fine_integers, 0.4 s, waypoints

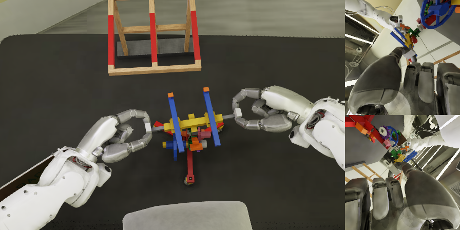R 440 -112 232, -19 85 -49, -98 -20 3, 17, tips -46 -78 195, -44 -102 195, -28 -73 100, -8 -77 94, 10 -85 84. L 398 97 232, 16 -95 -25, 98 17 -2, 18, tips -46 79 192, -46 106 190, -28 77 99, -7 79 94, 11 85 83. Camera 170 35 1015, 32 1 -95, 2 -100 0
44000,-11212,23162,-17593,14550,10491,1688,-4639,-7810,19459,-4405,-10193,19501,-2820,-7316,9961,-825,-7713,9401,1013,-8458,8399,39801,9716,23191,12348,15003,-9849,1766,-4648,7946,19183,-4608,10581,19046,-2816,7663,9902,-742,7901,9386,1114,8544,8339

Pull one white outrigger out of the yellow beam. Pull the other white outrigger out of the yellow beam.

44543,-11514,23161,-17858,14322,10653,0,-4669,-7753,19483,-4423,-10235,19520,-2828,-7329,9947,-825,-7713,9400,1012,-8458,8399,39716,9438,23167,12022,15167,-9589,0,-4679,7889,19205,-4627,10627,19065,-2813,7658,9908,-747,7908,9378,1114,8545,8338
